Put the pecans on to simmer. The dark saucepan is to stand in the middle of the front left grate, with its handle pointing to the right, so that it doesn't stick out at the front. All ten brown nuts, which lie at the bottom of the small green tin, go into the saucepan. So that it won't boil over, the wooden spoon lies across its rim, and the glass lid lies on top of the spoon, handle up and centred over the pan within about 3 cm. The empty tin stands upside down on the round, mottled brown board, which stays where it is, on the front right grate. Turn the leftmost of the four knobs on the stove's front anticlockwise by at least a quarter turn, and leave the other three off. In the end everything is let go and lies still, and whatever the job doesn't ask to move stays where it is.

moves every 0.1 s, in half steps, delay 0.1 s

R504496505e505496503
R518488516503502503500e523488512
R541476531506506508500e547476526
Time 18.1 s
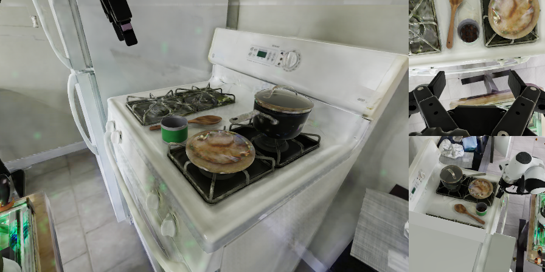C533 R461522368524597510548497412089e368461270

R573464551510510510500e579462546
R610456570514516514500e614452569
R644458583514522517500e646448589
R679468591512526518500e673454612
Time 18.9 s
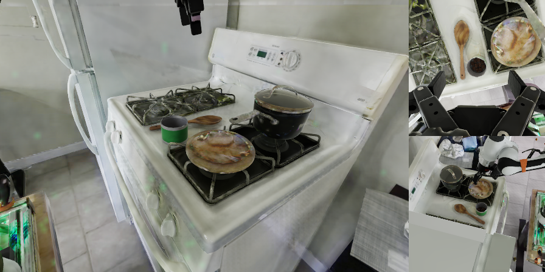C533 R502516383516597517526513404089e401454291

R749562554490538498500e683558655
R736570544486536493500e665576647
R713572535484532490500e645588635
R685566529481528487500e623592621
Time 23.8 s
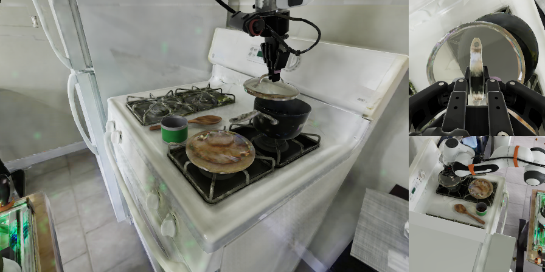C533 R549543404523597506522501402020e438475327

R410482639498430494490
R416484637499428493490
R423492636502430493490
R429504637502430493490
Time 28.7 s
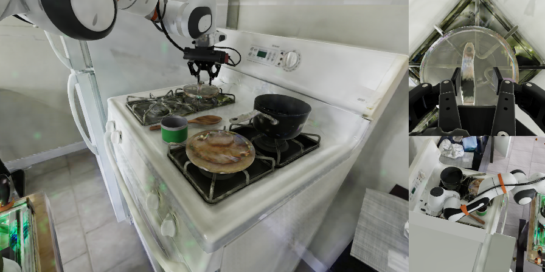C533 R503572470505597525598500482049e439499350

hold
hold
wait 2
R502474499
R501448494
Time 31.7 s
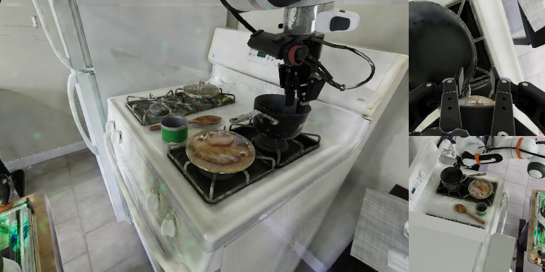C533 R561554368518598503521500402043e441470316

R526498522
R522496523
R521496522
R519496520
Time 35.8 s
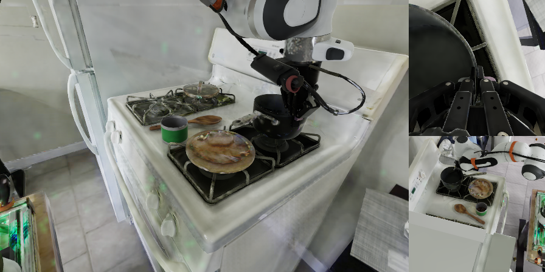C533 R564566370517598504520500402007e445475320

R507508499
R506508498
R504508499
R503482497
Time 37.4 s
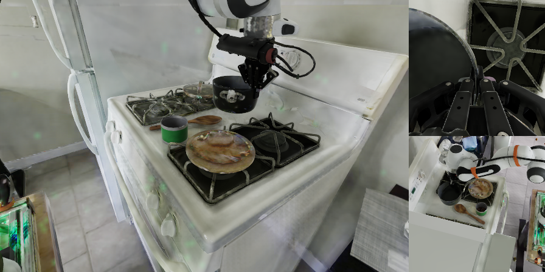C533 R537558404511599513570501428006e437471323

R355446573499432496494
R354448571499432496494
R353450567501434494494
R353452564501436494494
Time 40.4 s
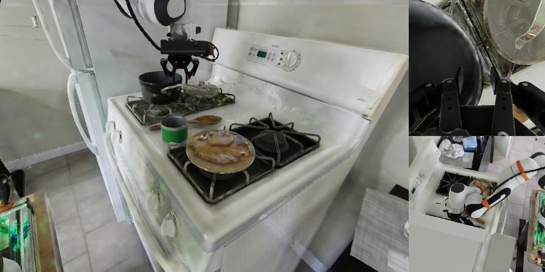C533 R479566442498598518599499513043e425469329

R502504499
hold
hold
R501500504
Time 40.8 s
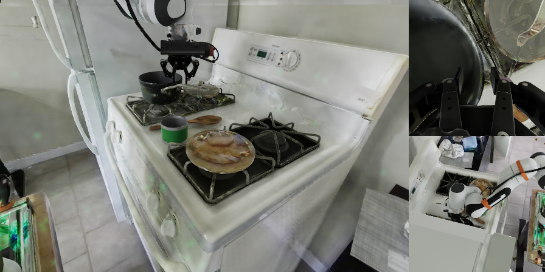C533 R479567441498599517599500513043e425469329

R501500507
R501500507
R501500507
R502500506
R502500506
R502500506
R501502504
R501502504
R501504504
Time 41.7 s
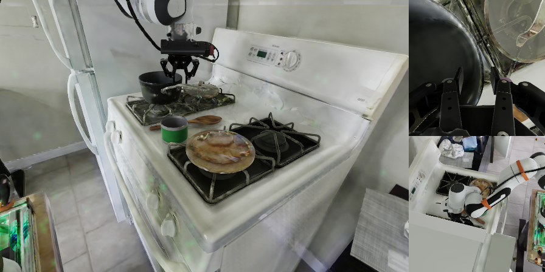C533 R479566442498599517599500513043e425469329

hold
hold
hold
hold
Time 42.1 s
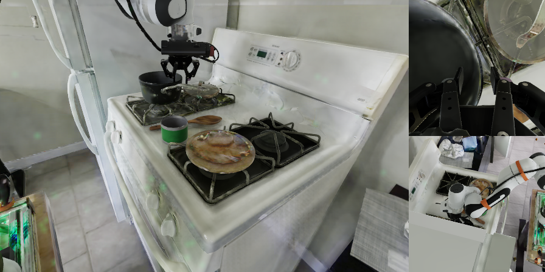C533 R479567442498599517599500513043e425469329

hold
R499472498
R499446498
R496406493500498497500
R494374484499498493500
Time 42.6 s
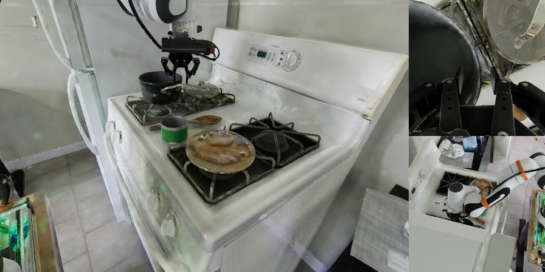C533 R480562443497599517599500514043e424468328

R485378450492488478540
R479396418485480463540
R469434378477468444540
R458468345473460429534
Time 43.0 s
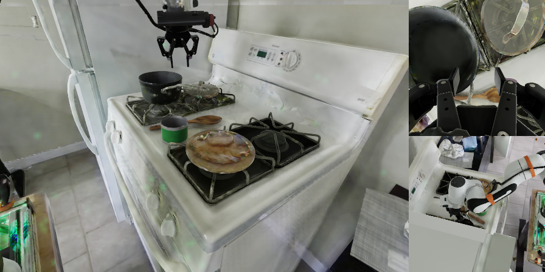C533 R479545437510599512597487523063e418463322

R450488323470456423526
R445494314472454419517
R444498316474450421508
R442502320473448424500
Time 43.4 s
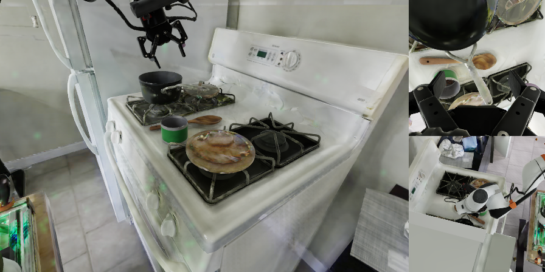C533 R475542416547588500577459549089e405456306

R443514337470444429500
R446524353464440434500
R452538379459436441500
R457548398453434446500
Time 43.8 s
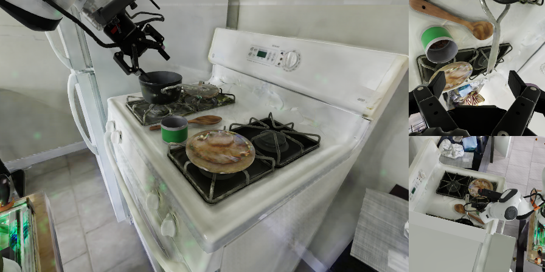C533 R470543396574567501543451576089e394453290

R463558417448434452500
R466564430440432456500
R469568440437432458500
R471570446437434461500
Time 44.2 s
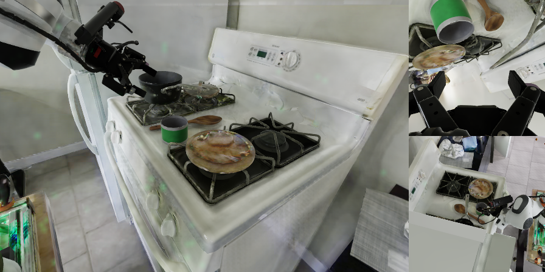C533 R468551387587548510505471596089e389454284

R482586456445444468500
R496598464456452474500
R507596476470468486500
R513590484482482494500
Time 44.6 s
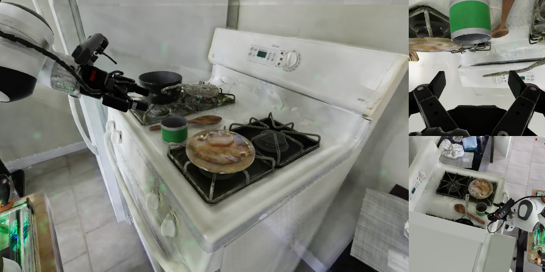C533 R468561383590537522478496598089e389454287

R506566492492492499500
R499546496496494501500
R492528499
R492518499
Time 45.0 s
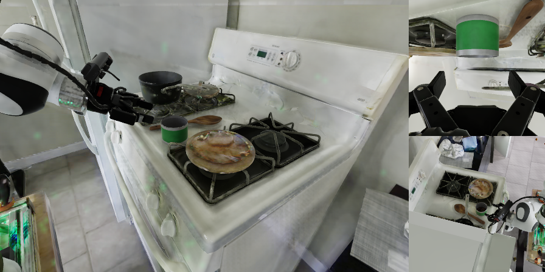C533 R469568382590537522476501597089e392453293

R492514496
R491514495
R491514492
R492514491
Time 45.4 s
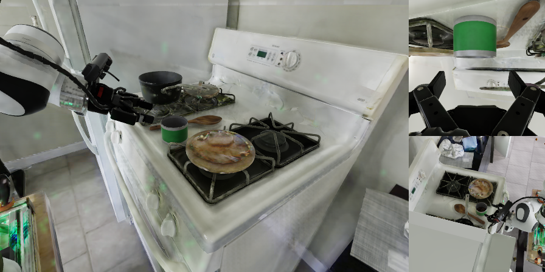C533 R469568383590536523475501597089e393453293

R495512491
R496506493
R497502497
hold
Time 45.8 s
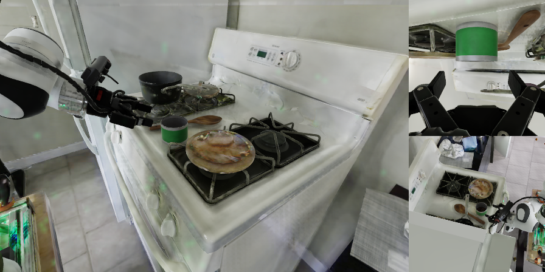C533 R469570382590537523475501597089e392453294

hold
R500496500
R500494500
R500494500
R500494500
R500496500
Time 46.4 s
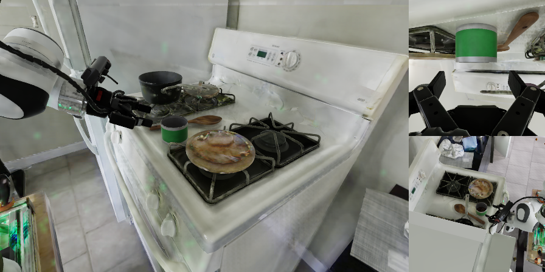C533 R468570382590538524474500597089e392453294

hold
hold
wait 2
R516524500
R531548506
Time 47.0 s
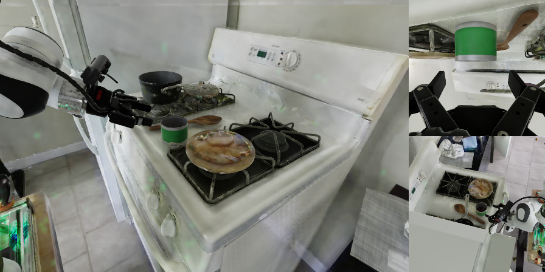C533 R468569382590537524474500597089e393453294

R556568511
R574582517
R583572528
R583558535
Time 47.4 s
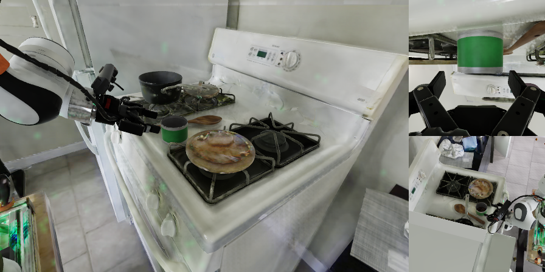C533 R476576381589537525473501596089e399454300

R579542539
R573532538
R553524529
R533520522
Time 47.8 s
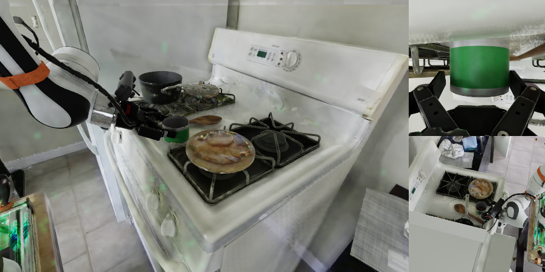C533 R486580384589538524473501596089e406456307

R517518517
R510516515
R509514514502502499460
R509512514502502499460
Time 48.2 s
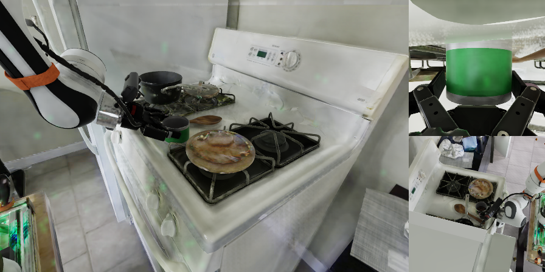C533 R487580385589538524474501596086e408456309

R509512514502502499460
R506512511502502499460
R501512507501502502460
R497512503501500502460
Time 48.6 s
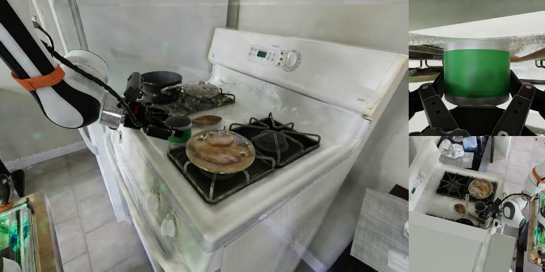C533 R489580387590537523475501597083e410457310

R494512499
R493512498
R493512498
R492512496
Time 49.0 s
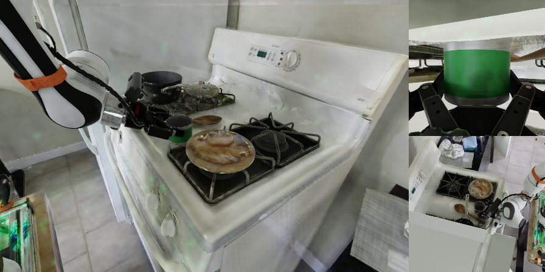C533 R489580387590536523475500597083e410457311

R492512496
R492512496
R476494493
R461474488
R452458480
R447442471
R442404465498496501490
R443368462497492497490
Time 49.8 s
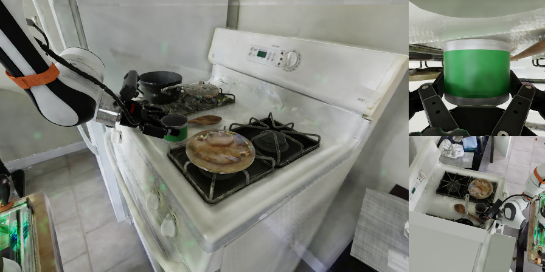C533 R484579387589539524475499597083e405456306

R439332486498484494490
R434312508501476492490
R433308532505472491490
R434314546509472492490
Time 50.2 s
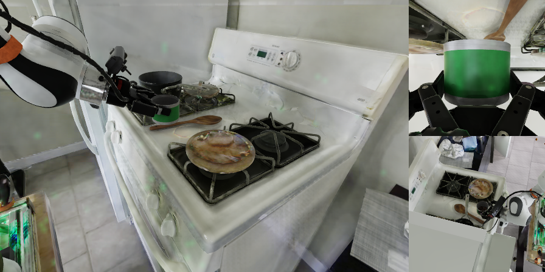C533 R476558392587537533466498594083e394454292

R445350574527482501490
R454380605543490508490
R470426636562504519490
R482466660576512526490
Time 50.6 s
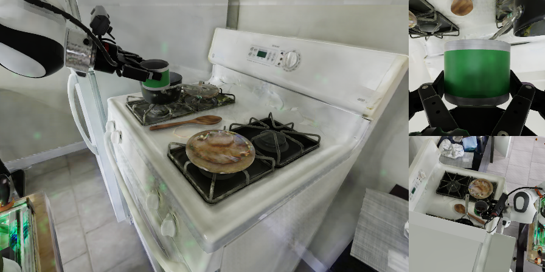C533 R469539405584531545460479589083e389454286

R491492678584518529490
R494508691586520532490
R497510692585520531490
R499506687584520529490
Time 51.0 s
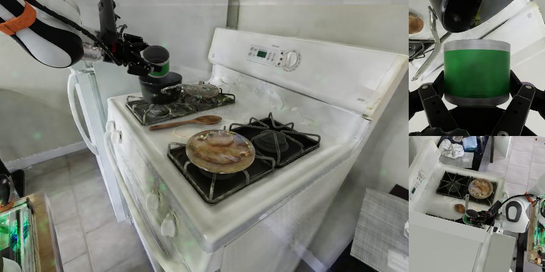C533 R467539426584525549473442577083e397454300

R499498656579520530490
R501492627578518532490
R502484578576518533490
R502474543575516534490
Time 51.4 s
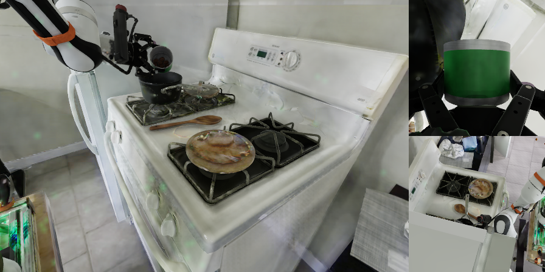C533 R467543448585520549493413549083e407459319

R501468517575516534490
R498462504575514534490
R497460497575514534490
R496462495572514534490
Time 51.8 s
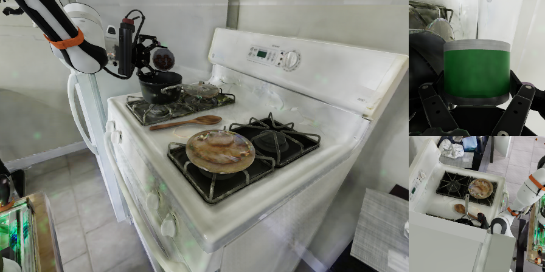C533 R468544452585519549518402507083e409462324

R496462493572514534490
R498462491572514534490
R498462491572514534490
R498464488572516534490
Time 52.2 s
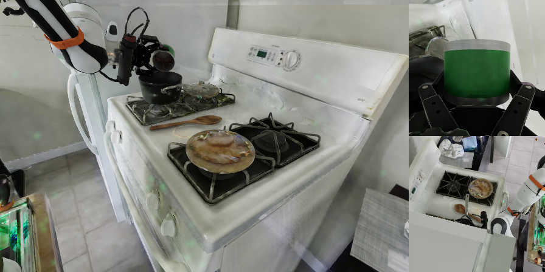C533 R468544452585519549537412470083e409462324

R498464488572516534490
R500466487572514534490
R499466486572514534490
R500468484572514534490
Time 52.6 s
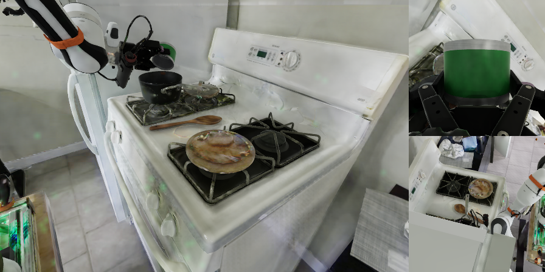C533 R468543453585518549548435441083e409462324

R500468484571514535490
R499468483569514534490
R499470483560514528490
R498470481550512523490
